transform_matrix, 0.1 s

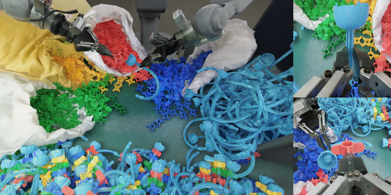R 599 -150 321, 21 83 -52, 96 -28 -6, 2. L 567 -48 224, 11 -77 -63, -98 4 -21, 10. Camera 983 -26 757, -45 0 -89, -1 100 0
right matrix: 0.195 0.959 0.208 0.599 0.491 -0.279 0.826 -0.150 0.849 -0.059 -0.525 0.321; gripper: 0.002
left matrix: -0.190 -0.976 0.106 0.567 -0.641 0.041 -0.767 -0.048 0.744 -0.213 -0.633 0.224; gripper: 0.010

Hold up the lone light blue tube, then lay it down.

right matrix: 0.220 0.940 0.260 0.601 0.412 -0.331 0.849 -0.141 0.884 -0.080 -0.460 0.329; gripper: 0.000
left matrix: -0.167 -0.982 0.087 0.555 -0.574 0.025 -0.818 -0.038 0.802 -0.186 -0.568 0.252; gripper: 0.000
